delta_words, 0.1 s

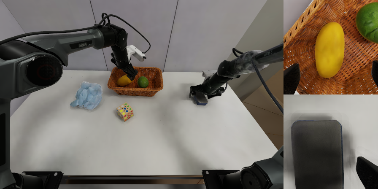R 337 458 396, 0 97 24, 100 0 0, 99. L -76 362 470, 4 94 33, 69 21 -69, 99. Camera 483, 2 75 66, 100 -2 0

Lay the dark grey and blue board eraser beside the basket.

R down 4 away 3 tipaway 1 open 1 L left 9 up 28 near 67 tipnear 4 cw 2 tipright 2 open 1
